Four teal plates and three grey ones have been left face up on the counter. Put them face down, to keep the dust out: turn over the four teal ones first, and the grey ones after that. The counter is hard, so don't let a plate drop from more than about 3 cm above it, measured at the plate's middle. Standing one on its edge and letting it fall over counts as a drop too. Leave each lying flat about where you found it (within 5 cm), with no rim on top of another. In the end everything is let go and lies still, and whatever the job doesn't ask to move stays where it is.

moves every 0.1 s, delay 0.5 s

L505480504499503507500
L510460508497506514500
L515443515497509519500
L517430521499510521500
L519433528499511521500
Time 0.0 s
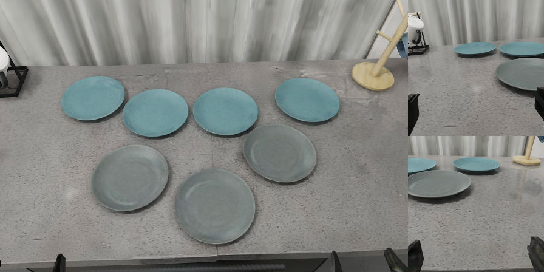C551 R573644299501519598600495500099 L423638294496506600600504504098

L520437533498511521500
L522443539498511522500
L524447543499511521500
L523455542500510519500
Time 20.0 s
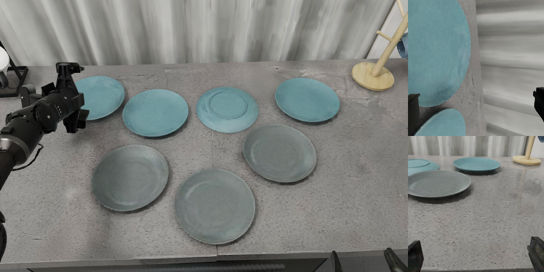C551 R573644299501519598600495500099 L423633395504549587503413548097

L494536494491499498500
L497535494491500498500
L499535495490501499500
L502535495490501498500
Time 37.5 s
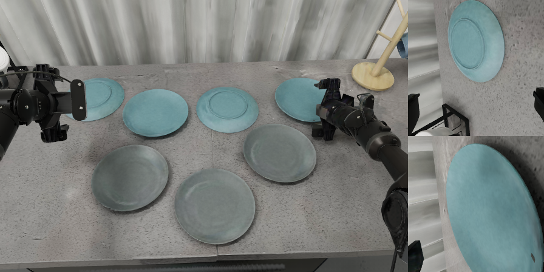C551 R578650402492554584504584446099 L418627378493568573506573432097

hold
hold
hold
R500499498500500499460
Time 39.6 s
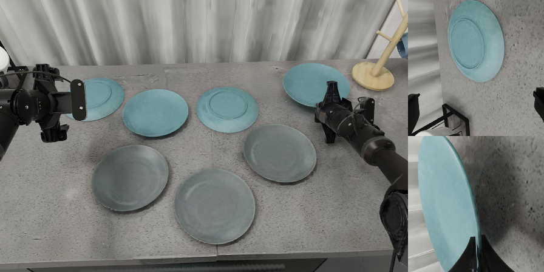C551 R581651401503550586510586450003 L418627378493568573506573432097

R482454502522488472498
R489462501516489450498
R495468500513491433498
R499472500511493427498
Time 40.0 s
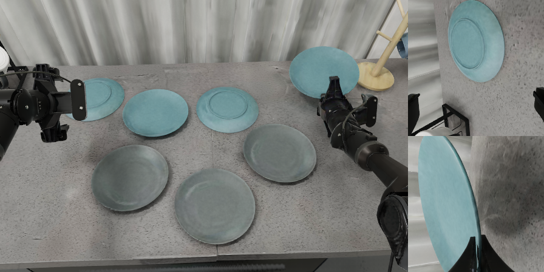C551 R582643403510533594516593466003 L418627378493568573506573432097

R500474500511495425498
R500477500511496425498
R500479500509497425498
R500479499508498426498
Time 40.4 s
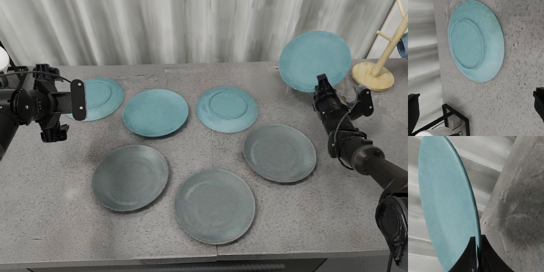C551 R576637404504519598549585482003 L418627378493568573506573432097

R500479499506498427498
R500479499505498427498
R501482499502498427498
R502486499499498427498
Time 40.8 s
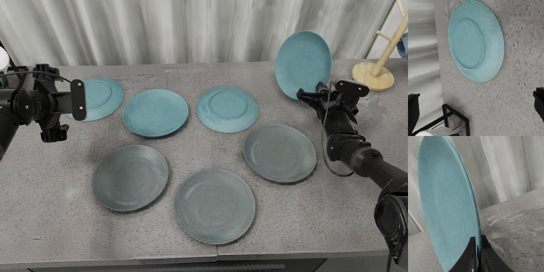C551 R576636404504513599598521494003 L418627378493568573506573432097

R502488499497497427498
R502488499496497428498
R503488499499498452498
R504489499501499476498
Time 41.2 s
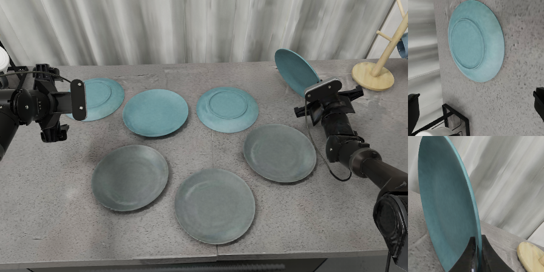C551 R576634404504509600582442502003 L418627378493568573506573432097

R504490499503500493498
R504490499503501499498
R504491499504501500498
R504491499504501500498
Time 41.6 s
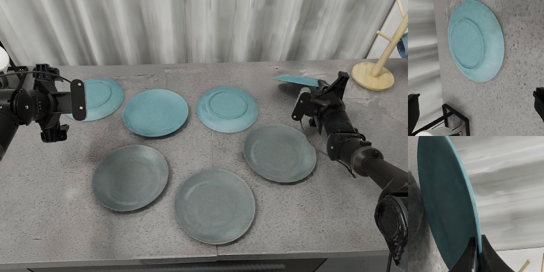C551 R576634404504512599514402512003 L418627378493568573506573432097

R503491500504500500498
R503492500504500501498
R503492500503501501498
R500492500503500501498
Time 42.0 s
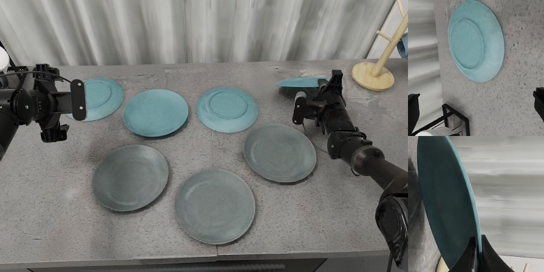C551 R576634404504513599500401513003 L418627378493568573506573432097

R499492500503500500498
R499493500
R499494500
R499496500
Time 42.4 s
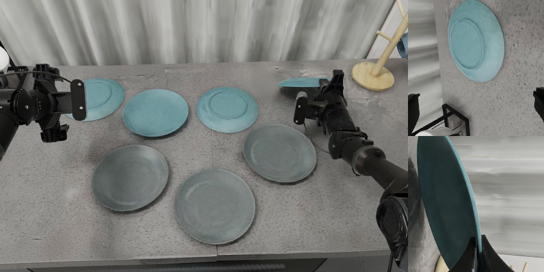C551 R577633404504513599500401513003 L418627378493568573506573432097

R499498500
R499498500
R499498500
R499498500
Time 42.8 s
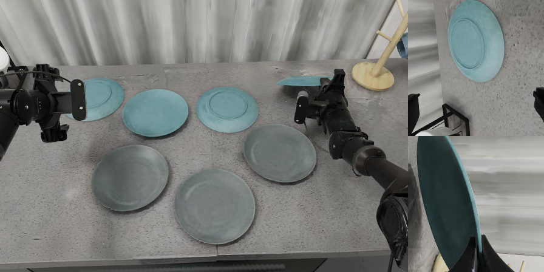C551 R577632404505511599500401511003 L418627378493568573506573432097

hold
hold
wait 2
R499507492495500501540
R499514484490500501540
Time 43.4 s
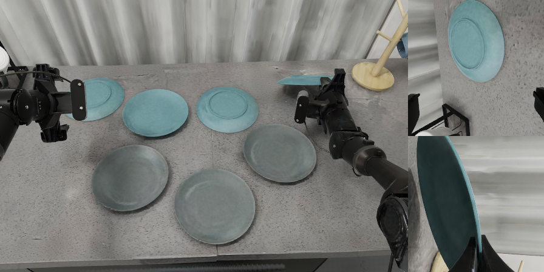C551 R577632404505510599500401510003 L418627378493568573506573432097

R499525484482500501540
R499536489475500501540
R500543497471500502540
R500544502470499502535
R500543504470499502519
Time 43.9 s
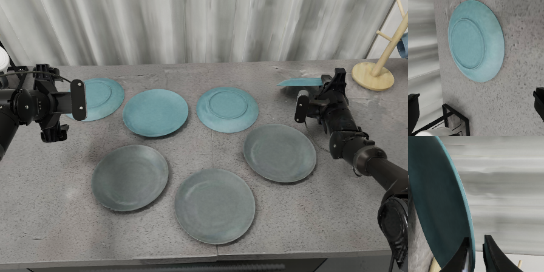C551 R577631403504510599500401510024 L418627378493568573506573432097

R501547504469500502506
R503547500467500501500
R504544496467501501500
R504535487471501500500
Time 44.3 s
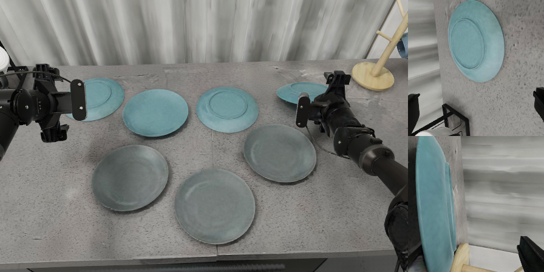C551 R576636400504530595501405530086 L418627378493568573506573432097

R504528480476501500500
R503517470482501500500
R503508464487501500500
R503496464491501500500
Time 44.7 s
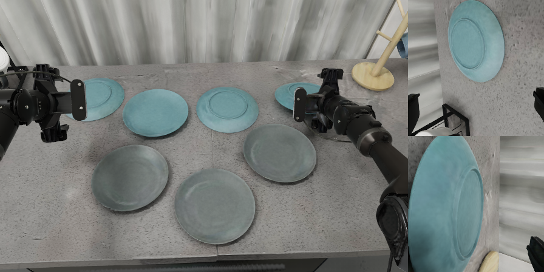C551 R575644402502555584502416555098 L418627378493568573506573432097

R503491467492501500500
R489500479493498499500
R475511490493496499500
R464518498493494499500
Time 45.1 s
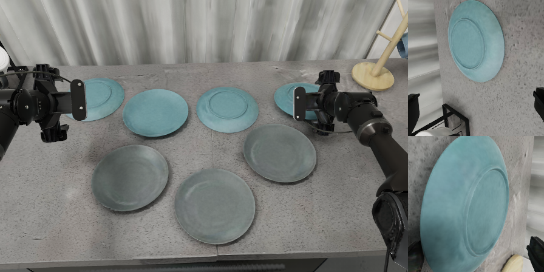C551 R575647398502568573502427568098 L418627378493568573506573432097

R458520501494493499500
R459519503496493499500
R460520504496493498500
R460520504497493498500
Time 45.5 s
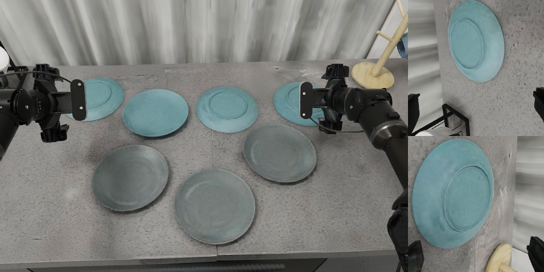C551 R574636392502566575502425566098 L418627378493568573506573432097

R460519503497493498500
R459519502497493498500
R475520501496496498500
R475520500496496498500
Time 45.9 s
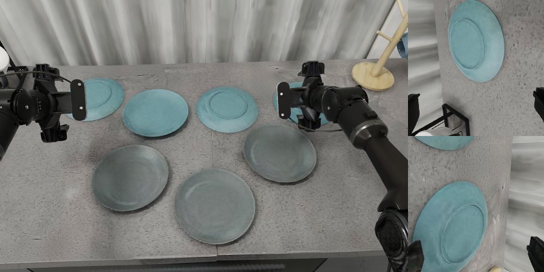C551 R558635394495564577496423564098 L418627378493568573506573432097

R471519500496496498500
R463518499497494498500
R474519498496496498500
R473519497497496498500
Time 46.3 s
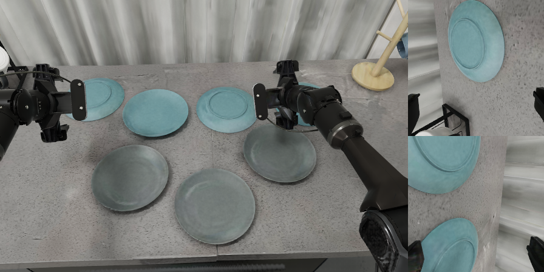C551 R544635395488561578491421560098 L418627378493568573506573432097

R471519497497495498500
R464518497498494498500
R475518497497496497500
R473518495497496497500
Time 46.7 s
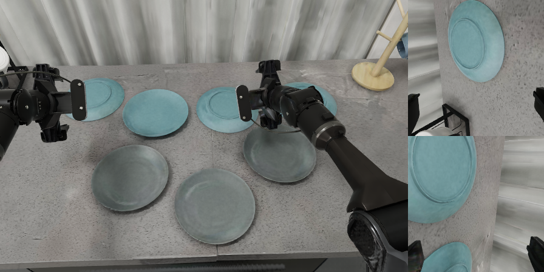C551 R533635396482559579488419557098 L418627378493568573506573432097

R471518495497495497500
R464518494498494498500
R475518495497496498500
R474518493498496498500
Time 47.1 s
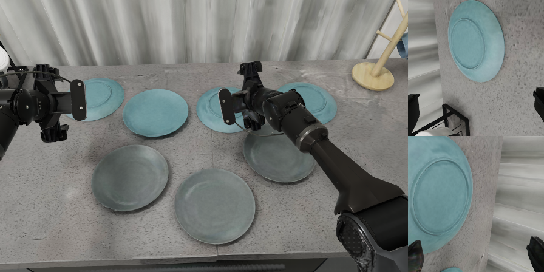C551 R522635395477556579485417554098 L418627378493568573506573432097

R471517492498495497500
R465517491499494497500
R475517493498496497500
R474518492498496498500
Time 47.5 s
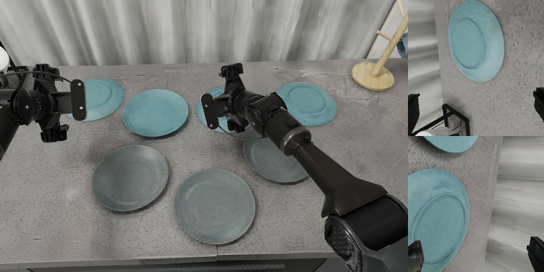C551 R510635393471554579482416551098 L418627378493568573506573432097

R472518491498495498500
R469517490498495498500
R477516491498496497500
R480516491498497497500
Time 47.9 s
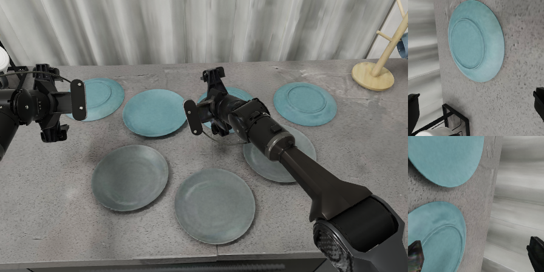C551 R499636391465552578480414548098 L418627378493568573506573432097

R483516492498497497500
R486516494498498497500
R488516495497498496500
R491516495497498496500
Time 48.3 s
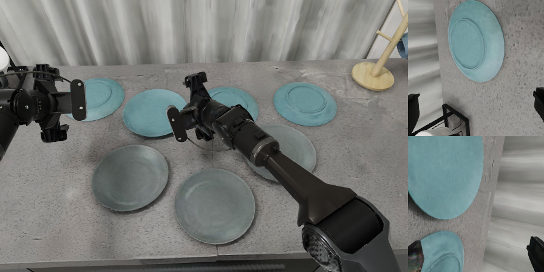C551 R489637388459550577478413545098 L418627378493568573506573432097

R493516496497499496500
R495516496497499496500
R495516496497500497500
R496515497497499497500
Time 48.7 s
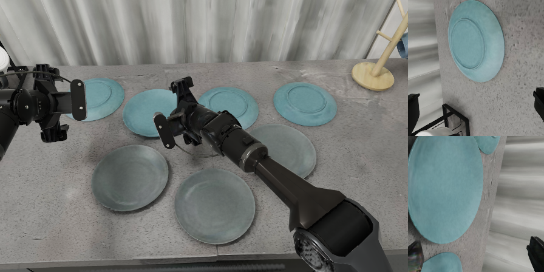C551 R481637385456548575477413543098 L418627378493568573506573432097

R496515497497499497500
R498515498497500496500
R500514499497501496500
R502514499497501496500
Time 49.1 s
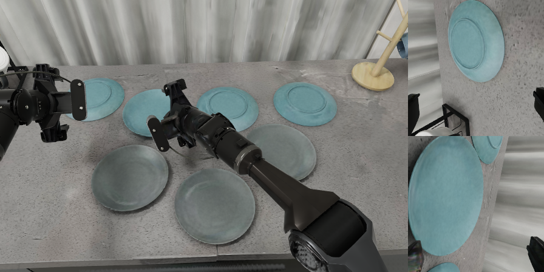C551 R478638383454548574476412542098 L418627378493568573506573432097

R504514500497501496500
R504514500497501496500
R505514500497501496500
R505513500497501496500
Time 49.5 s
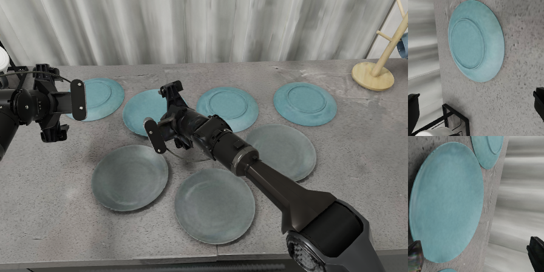C551 R476638383453548574476412541098 L418627378493568573506573432097

R504510500497501497500
R503507499498501498500
R502503500
hold
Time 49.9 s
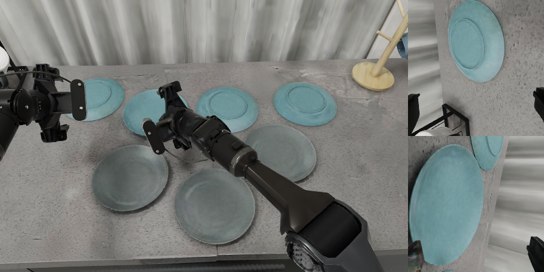C551 R475639382453548574475412541098 L418627378493568573506573432097

hold
hold
R501511501
R501521503
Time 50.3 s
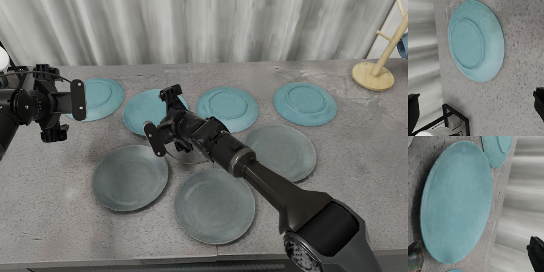C551 R476642382455551573473414543098 L418627378493568573506573432097

R500519503
R498520505
R497518507
R497512506
R496507509
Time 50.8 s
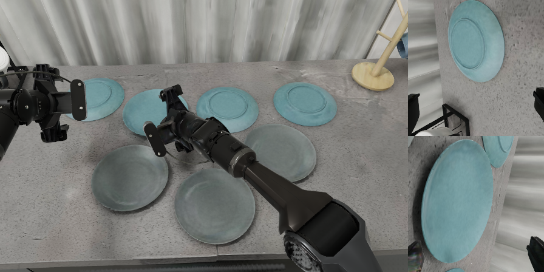C551 R476643382455551573473414544098 L418627378493568573506573432097

R495500511
R495500512
R496501510
R498502508
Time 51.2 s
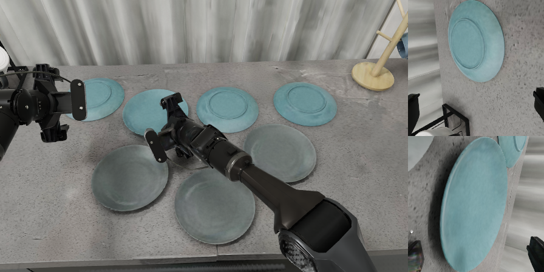C551 R476650383456552573472415544098 L418627378493568573506573432097

R498501508
R498500508
R499500507
R500500505
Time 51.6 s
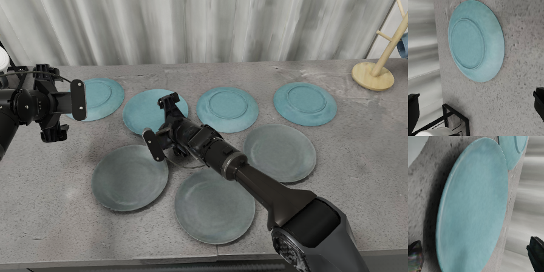C551 R474651386455551573473414543098 L418627378493568573506573432097

R502500503
R502500502
R502500502
R502500502
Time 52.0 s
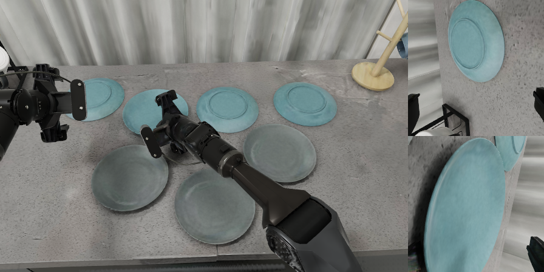C551 R472651388455550573473414543098 L418627378493568573506573432097

R502500501
R502500501
R502500501
R502500501
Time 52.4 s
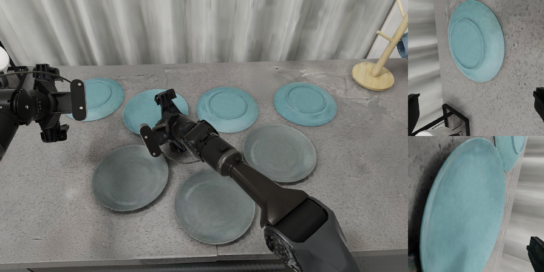C551 R472651389455551573473414543098 L418627378493568573506573432097

hold
hold
hold
hold
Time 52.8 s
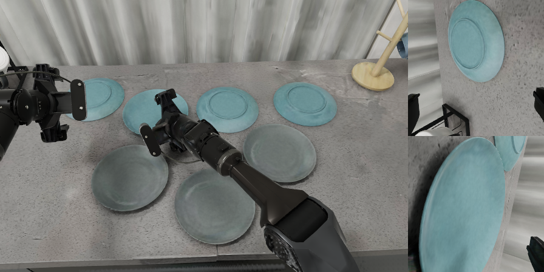C551 R472651389455551573473414543098 L418627378493568573506573432097

R501500499498500499460
R501500498496500498460
R501497497496500498460
R500492497497499498460
R499489498498499499460
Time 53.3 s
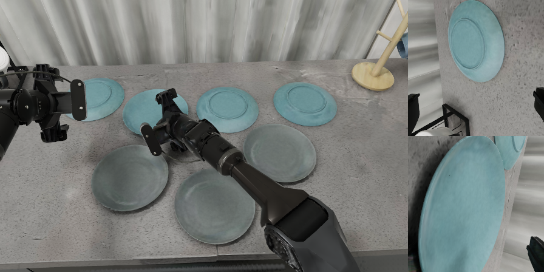C551 R472651390455551573473414543098 L418627378493568573506573432097

R499489499498499499466
R498491499499500500481
R498492499
R496479502506500508500
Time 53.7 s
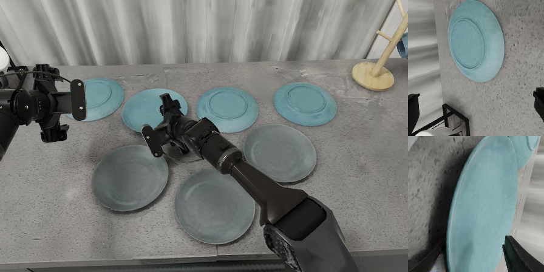C551 R473654388457557570470418548043 L418627378493568573506573432097

R494465504511500516500
R493454506515500521500
R492445508518501525498
R492440508519501526498
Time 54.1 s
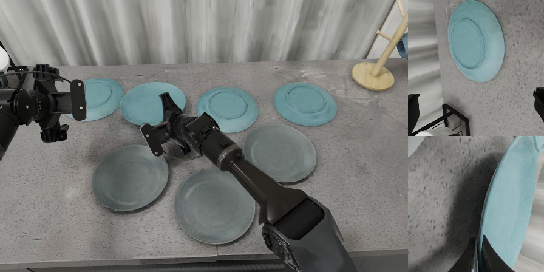C551 R474654388459562567467421552004 L418627378493568573506573432097

R492440507519501526498
R492441505519500526498
R493440505519500526498
R495449503503504541498
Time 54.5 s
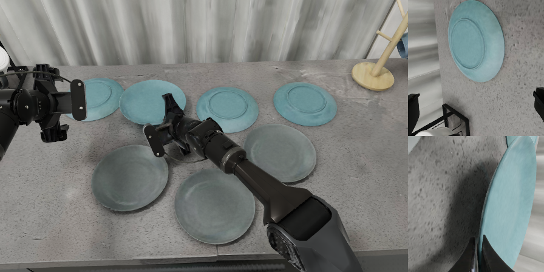C551 R474653388453554570475416548003 L418627378493568573506573432097

R497458501487506554498
R498467499474507565498
R499472499470506568498
R499473498469505569498
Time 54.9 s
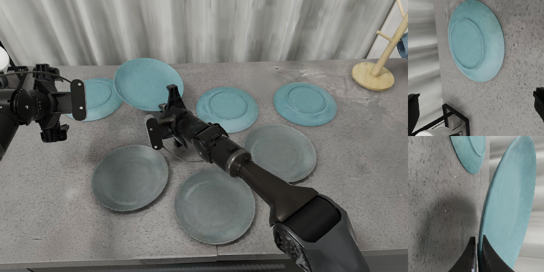C551 R472643391445532577496407536003 L418627378493568573506573432097

R498473498469504569498
R498475499467503568498
R498477499466502568498
R498478498465502566498
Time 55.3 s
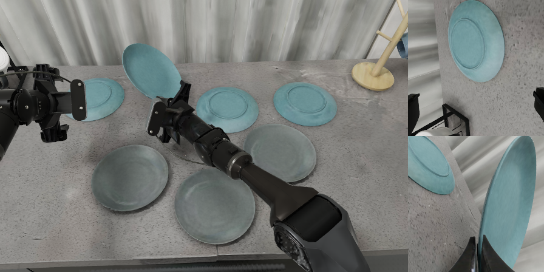C551 R470638392442519579545426550003 L418627378493568573506573432097

R498478498464502564498
R497484497460502563498
R497488497458501561498
R496490496457502560498
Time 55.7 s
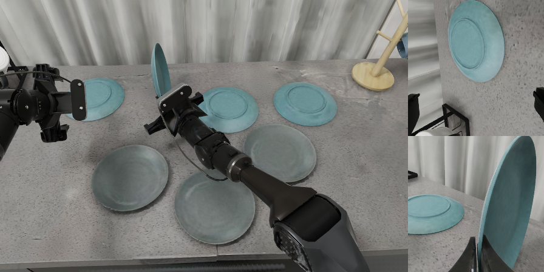C551 R470636392441512580581499559003 L418627378493568573506573432097

R496489496457503559498
R495489496473501538498
R495489496487500520498
R495490495498499506498
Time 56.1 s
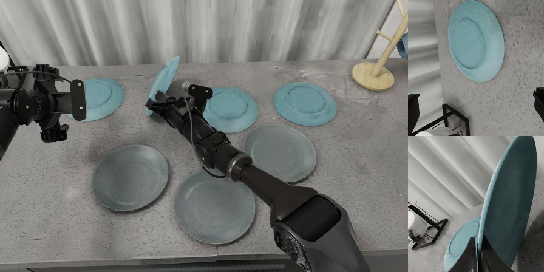C551 R471634393441509581558574534004 L418627378493568573506573432097

R495491496
R495491496
R495491496
R495492496
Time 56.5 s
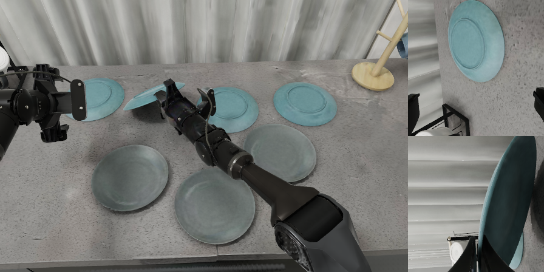C551 R471633393442512581508599491003 L418627378493568573506573432097

R496492497
R497492497
R498493498
R499493499
R500494500
R501494500
R501494501
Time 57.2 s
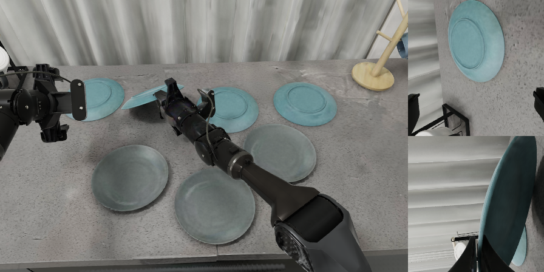C551 R471633393442512580506599489003 L418627378493568573506573432097

R501494501
R501495501
R502496501
R501496501
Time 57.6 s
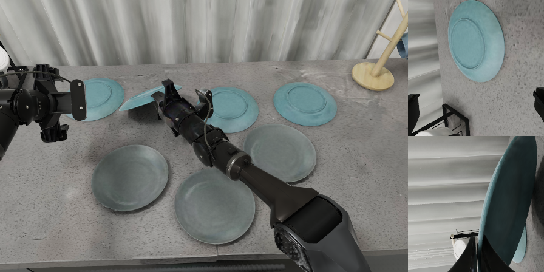C551 R470633392441512580507599489003 L418627378493568573506573432098

R501496501
R501498501
hold
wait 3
R506507494496500498540
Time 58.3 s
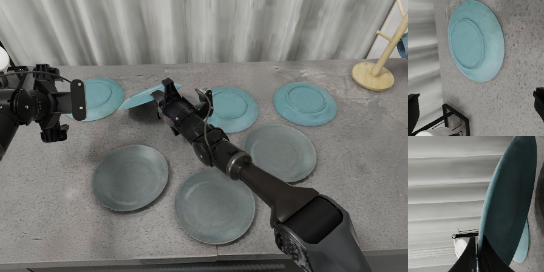C551 R469632392441511580506599491003 L418627378493568573506573432098

R511515487493500495540
R510525487487500492540
R507536491483501489540
R503545496479501486540
R500548499477501484535
R498548501477500485519
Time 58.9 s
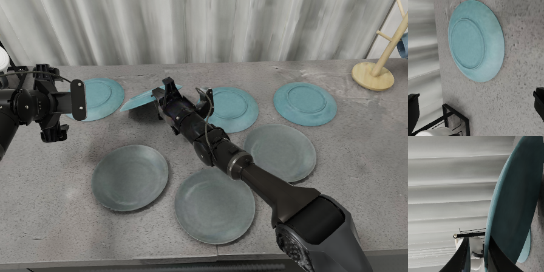C551 R470630391441511580506599491024 L418627378493568573506573432098

R497552501476499484506
R498552497475499484500
R501550495475500484500
R507540489477500485500
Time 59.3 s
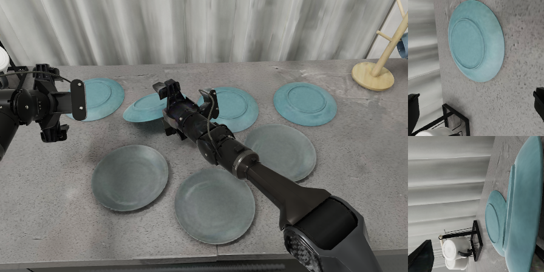C551 R473634389443526578515597479086 L418627378493568573506573432098

R510533484480500487500
R516521476485500490500
R520511471489501493500
R520501472492501495500
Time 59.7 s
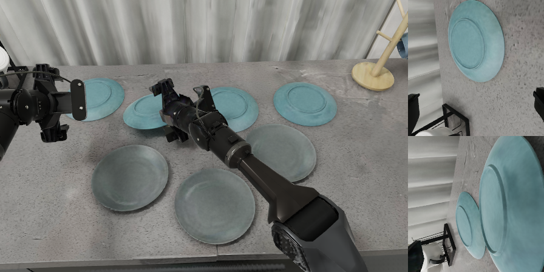C551 R471642390447547571528588462098 L418627378493568573506573432098

R517494476494501497500
R519490467495500498500
R522489455496499498500
R523497452496499498500
